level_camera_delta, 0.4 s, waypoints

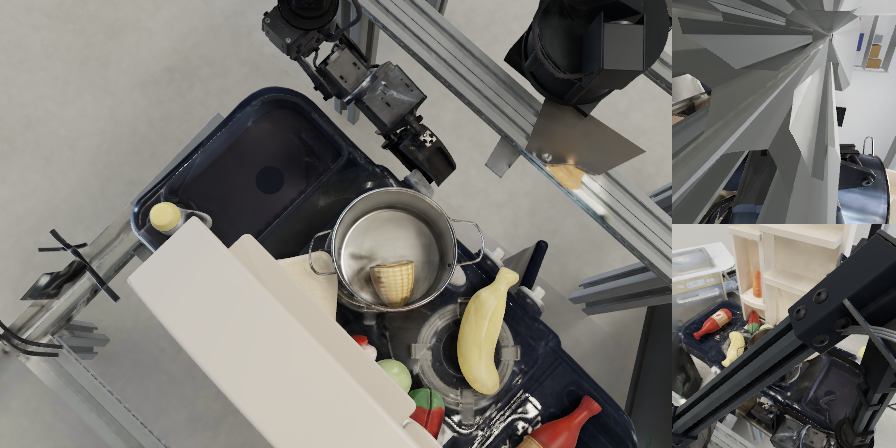R 84 771 162, 69 26 -68, 20 -97 -17, 23. Camera 751, 0 99 14, 100 0 0

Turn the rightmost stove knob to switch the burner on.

R508496513509491503527
